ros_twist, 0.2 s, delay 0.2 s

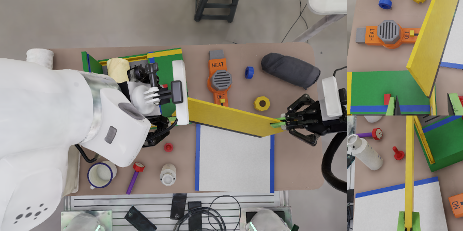R 457 -273 289, -10 76 -64, 95 -12 -28, 7. L 494 8 416, 9 -52 -85, -98 -18 1, 49. Camera 451 -5 845, 6 1 -100, -2 -100 -1

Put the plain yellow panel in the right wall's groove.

right_twist: {linear: {x: 0.055, y: 0.109, z: 0.065}, angular: {x: -0.27, y: -0.30, z: 0.29}}
right_gripper: {position: 0.000}
left_twist: {linear: {x: 0.000, y: 0.004, z: -0.004}, angular: {x: 0.01, y: 0.00, z: 0.02}}
left_gripper: {position: 0.050}
